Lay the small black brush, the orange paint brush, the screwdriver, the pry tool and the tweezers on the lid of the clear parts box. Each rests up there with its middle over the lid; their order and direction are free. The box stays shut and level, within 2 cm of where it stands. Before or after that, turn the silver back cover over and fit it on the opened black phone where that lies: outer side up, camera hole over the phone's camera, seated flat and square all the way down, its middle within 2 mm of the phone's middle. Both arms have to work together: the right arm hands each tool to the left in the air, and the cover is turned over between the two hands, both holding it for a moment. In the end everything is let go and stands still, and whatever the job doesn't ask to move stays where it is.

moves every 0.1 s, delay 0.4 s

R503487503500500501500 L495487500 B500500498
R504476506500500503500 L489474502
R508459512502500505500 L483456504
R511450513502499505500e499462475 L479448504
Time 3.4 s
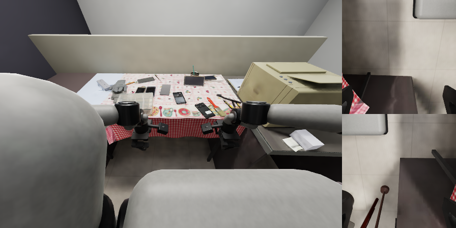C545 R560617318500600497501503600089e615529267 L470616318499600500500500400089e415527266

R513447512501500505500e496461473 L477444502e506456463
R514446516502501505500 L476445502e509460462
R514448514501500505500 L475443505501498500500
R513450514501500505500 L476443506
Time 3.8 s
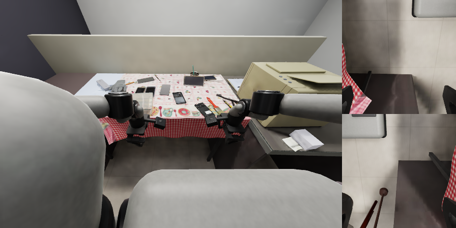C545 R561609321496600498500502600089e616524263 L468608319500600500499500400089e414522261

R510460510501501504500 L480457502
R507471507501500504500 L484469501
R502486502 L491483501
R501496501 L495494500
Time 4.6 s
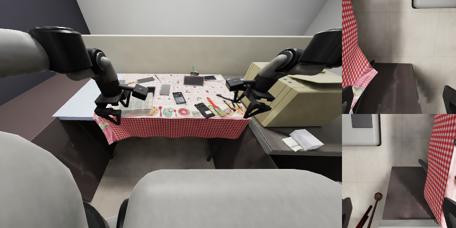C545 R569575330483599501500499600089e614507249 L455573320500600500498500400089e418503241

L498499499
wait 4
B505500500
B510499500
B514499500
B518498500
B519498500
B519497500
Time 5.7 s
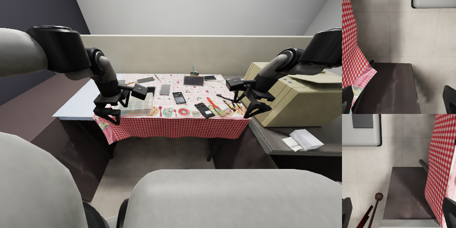C545 R569575329483598500500500600089e614507250 L455573320500600500499500400089e418503241

B519497500
B519497500
B519497500
B519497500
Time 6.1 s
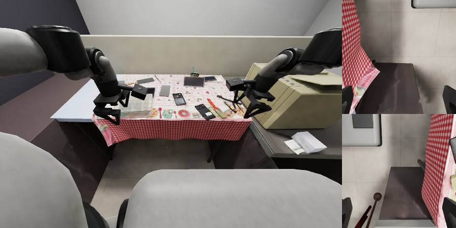C544 R570575333483598500499500600089e616507253 L456573322500600500500500400089e420503242

B519497500
B519497500
B519498500
B519498500
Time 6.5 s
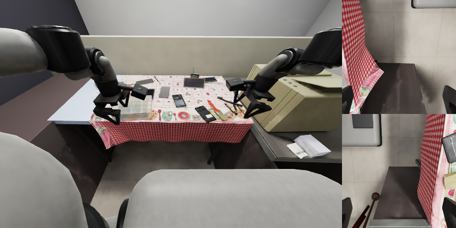C545 R569576330483598500500500600089e613508249 L454574321500600500499500400089e417505241

B519498500
B519497500
B519497500
B520497500
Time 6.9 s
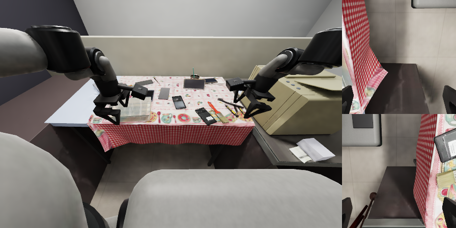C545 R572575331483598500499500600089e617507251 L457573320500600500500500400089e421504240

B520497500
B520497500
B519497500
B519497500
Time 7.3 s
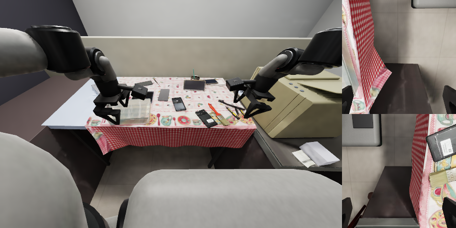C544 R569574331483598500500500600089e614506251 L454572321500600500499500400089e418503242

B519497500
B519498500
B519498500
B519498500
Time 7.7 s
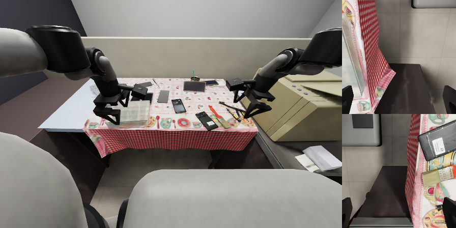C544 R567575332483598500500500600089e612507252 L452573322500600500500500400089e416503243

B519497500
B519497500
B519497500
B519497500
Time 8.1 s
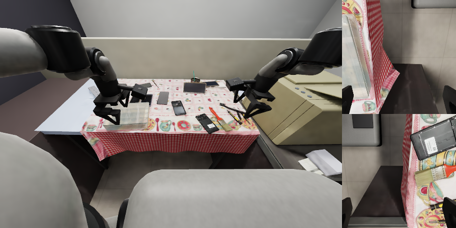C544 R566574334483598500499500600089e611506254 L451572324500600500500500400089e415503244

B519497500
B519497500
B519497500
B519497500
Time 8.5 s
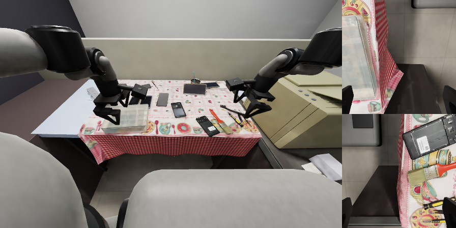C545 R571573330483598501501500600089e614505249 L456571322500600500498500400089e418502243

B520498500
B520498500
B520498500
B519497500
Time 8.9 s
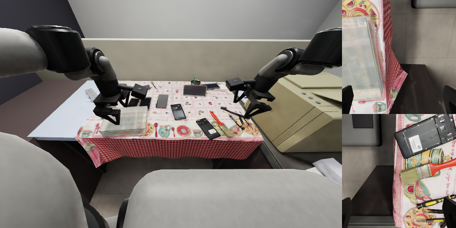C544 R571571329483598500500500600089e616504249 L456569320500600500499500400089e419500241

B519497500
B519497500
B519497500
B519497500
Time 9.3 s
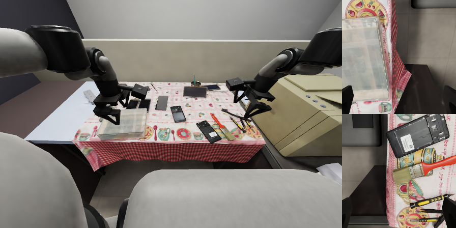C545 R570573331483598500501500600089e614505250 L455571323500600500498500400089e418502243

B519497500
B519497500
B519498500
B519498500
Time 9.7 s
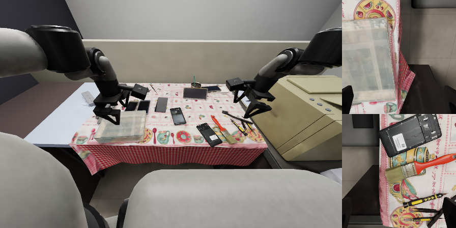C544 R570575330483598500500500600089e614507250 L455573322500600500499500400089e418504242

B519498500
B519497500
B519497500
B519497500
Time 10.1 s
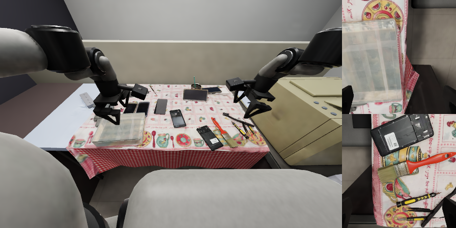C544 R570574332483598500499500600089e615506252 L455572322500600500500500400089e419502242

B519497500
B520497500
B520497500
B520497500
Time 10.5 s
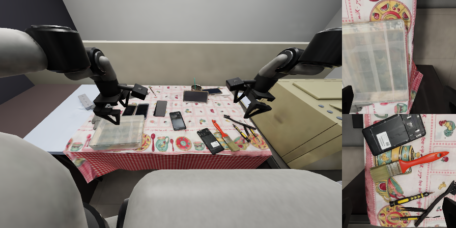C544 R570572332483598500499500600089e616504253 L456570322500600500500500400089e419500242

B519497500
B519497500
B519498500
B519498500
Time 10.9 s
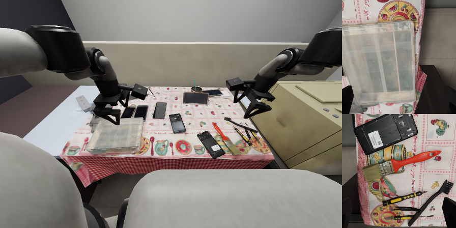C545 R569575332483598500500500600089e614507251 L454573322500600500499500400089e417504243

B519498500
B514498500
B509498500
B505499500
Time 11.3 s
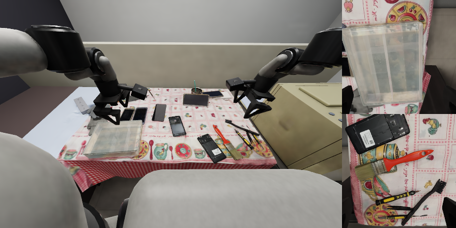C544 R566571333483598500500500600089e611504253 L451569323500600500500500400089e414500243

hold
hold
hold
hold
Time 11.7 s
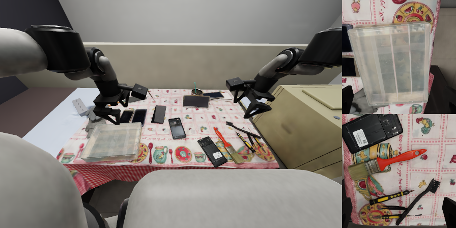C545 R570573334483598500500500600089e615505254 L455571325500600500499500400089e418502245

R508510503499505498460
R515520507499509497460
R520527510499512496460
R521532509499513497479
R520530509499512497495
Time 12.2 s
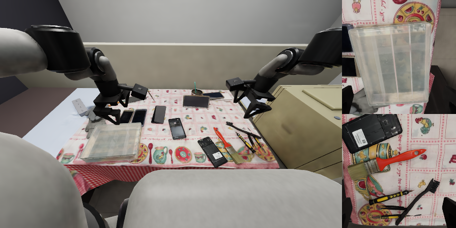C545 R570573334483599500501500600082e615506255 L455571325500600500499500400089e418502245

R521530509499512496500
R520530510499513496500
R520531509499513496500
R520531509499512496500
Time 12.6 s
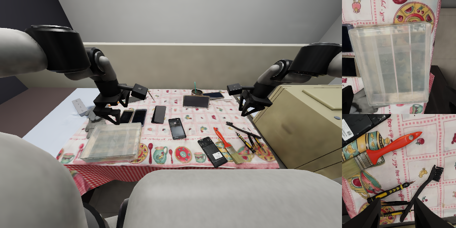C545 R578583338487599501517501599032e615509258 L455571325500600500499500400089e418502245

R520532508498512496500
R519531508498512497500
R516530508499511497500
R513526507500509498500
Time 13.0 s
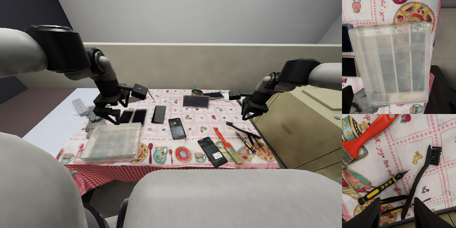C545 R587594342493600502534500594032e616514264 L455571325500600500499500400089e418502245

R510520508500507498500
R509516507500506498500
R506512506501505498500
R504510504501503499500
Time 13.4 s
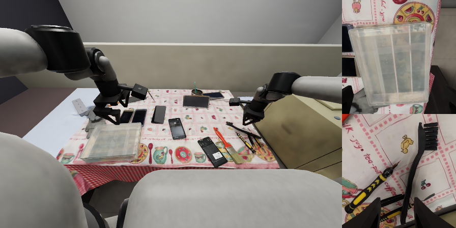C545 R595606345498600500549501587032e616520270 L455571325500600500499500400089e418502245

R502509503
R502508503
R500507503
R500505504
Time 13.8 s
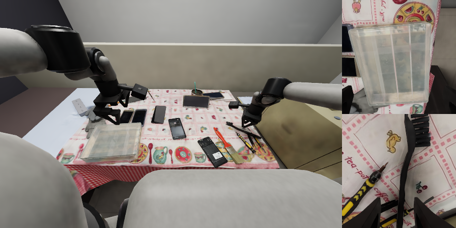C545 R598612346500600499555501583032e616525273 L455571325500600500499500400089e418502245

R501504504501501499500
R501504504
R501505504
R502504503
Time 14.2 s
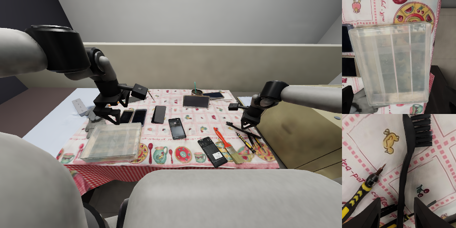C545 R599616346500600499556501583032e616527274 L455571325500600500499500400089e418502245

R502501502
R501499503
R501499503
R501499503
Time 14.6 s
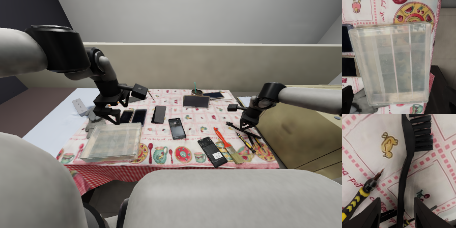C545 R598618346500600499557501582032e615528275 L455571325500600500499500400089e418502245

R501499503
R500499502
hold
hold
hold
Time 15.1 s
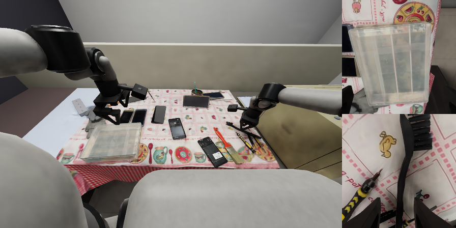C545 R599618347500600499557501582032e616528275 L455571325500600500499500400089e418502245

R500506501500501500500
R500511502500502500500
R500510500
R500509499
R500508500
R501508500
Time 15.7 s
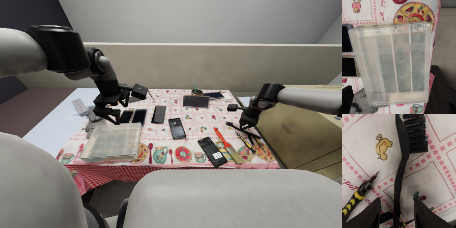C545 R599619348501600500557499582032e615529275 L455571325500600500499500400089e418502245

R500507499
R501505500
R500505501
R500505501
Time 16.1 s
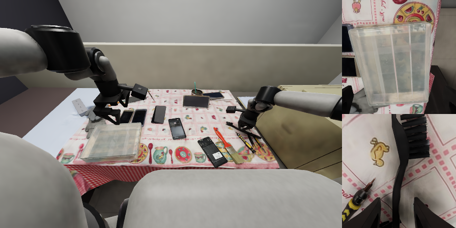C545 R599622348501600500558500581032e615531276 L455571325500600500499500400089e418502245

R499506501
R500504501
hold
hold
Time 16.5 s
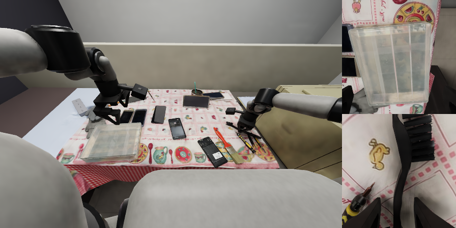C545 R599625347501600499559500581032e615533277 L455571325500600500499500400089e418502245

hold
hold
R501499500500501500468 L504501500500501497460
R500499500500501500468 L508503500501501494460
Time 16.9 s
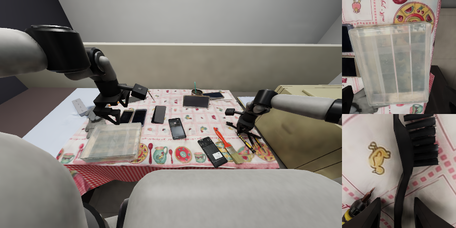C545 R599626347501600499559500581032e615533277 L455571325500600500499500400089e418502245

R500500500500500500483 L511505501502501490466
R500500499500500500493 L511506500503501488486
R498487498500500502493 L513507500503501486500
R496473497501499503493 L514509499502501485500
R486467496504497507493 L512509499502501486500
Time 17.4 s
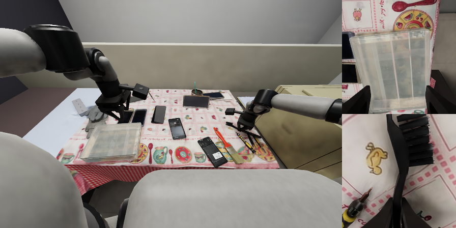C545 R599626348501600500559500581008e615533277 L457571325504600500497500400054e419502245

R479467495506495510493 L511508499502501488500
R481477493505495509493 L508506499501501491500
R480483491506494510493 L510506499501501489500
R473485491508493514493 L513507500503501486500
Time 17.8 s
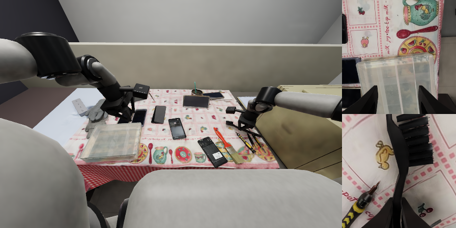C545 R597621347497600501558501582008e616530275 L464574325526597504494505400040e418502242

R468486489508492516493 L514509499502501485500
R471489488508493515493 L515509499502501485500
R470490486508492515493 L515508500502501485500
R469491484507492516493 L515509499502501485500
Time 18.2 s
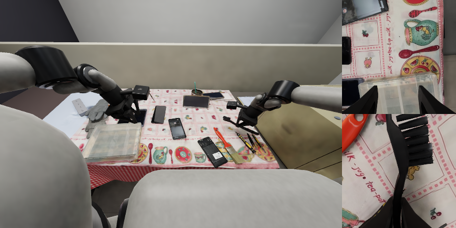C545 R587611345481598509550502587008e618523268 L470576325541591505492509401040e418503241

R469492483506492516493 L515509500502501485500
R469491485506493515493 L516509499502502485500
R467490486507492515493 L517508499502502485500
R466490485507492516493 L518508499502502485500
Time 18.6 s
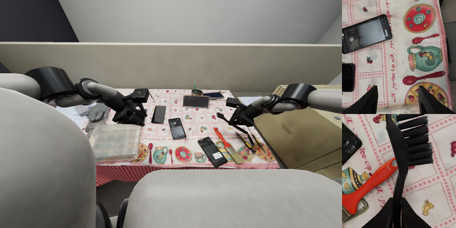C545 R573605342458589518538499593008e619518260 L476579324560580507491515401040e417505243

R467491485507492516493 L518509499502502484500
R468491485507492516493 L518509499501502484500
R467490486507492516493 L518510498501502485500
R467491485507492516493 L518508499502502485500
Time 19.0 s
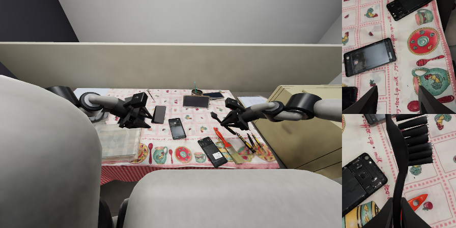C545 R560600338437575521527496596008e619517257 L482581324575566507492520402040e416508247

R466491485507491516493 L518509499502503484500e500519524
R464491485507491516493 L517509499502503485500e501521526
R465490486507492516493 L519506501502503485500
R466491486507492516493 L521502503504503484500
